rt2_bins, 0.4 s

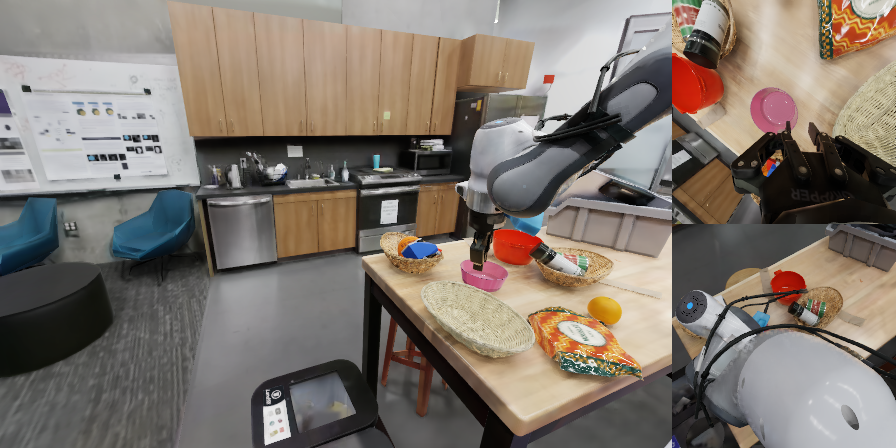R 447 -98 98, 11 -24 -97, -41 88 -26, 37. Camera 63 500 414, 85 -42 -33, -45 -89 -1

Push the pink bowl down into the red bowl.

0 130 122 102 128 128 128 149
